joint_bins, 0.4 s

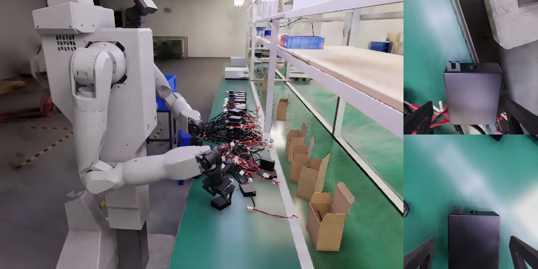R joints 8 -1 2 113 75 -44 90, 448 -152 38, 22 27 -94, 76 -64 0, 74. L joints 23 45 -65 -121 -50 47 88, 322 93 34, 0 1 -100, -95 33 0, 74. Torso joints -299. Base. Head 0 54. Camera 470 -1194 685, -9 93 -34, 100 10 0

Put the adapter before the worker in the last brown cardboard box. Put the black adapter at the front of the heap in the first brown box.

129 129 127 124 126 130 123 213 125 127 128 133 129 126 123 213 128 128 128 128 128 128
